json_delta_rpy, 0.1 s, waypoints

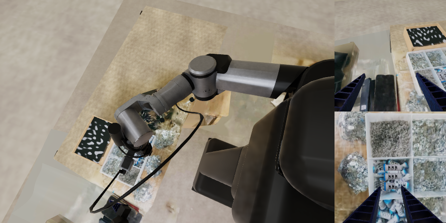R 409 92 38, -2 34 -94, 100 1 -1, 43. L 412 326 158, 80 -11 -59, -13 -99 1, 103. Camera 272 68 761, 12 -27 -96, -93 -38 -1

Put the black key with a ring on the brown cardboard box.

{"right": {"position": {"x": -8.4, "y": -27.6, "z": 55.9}, "rotation": {"roll": 0.2, "pitch": -0.7, "yaw": 0.1}, "grip": 0.41}, "left": {"position": {"x": 0.5, "y": 0.0, "z": 0.8}}}
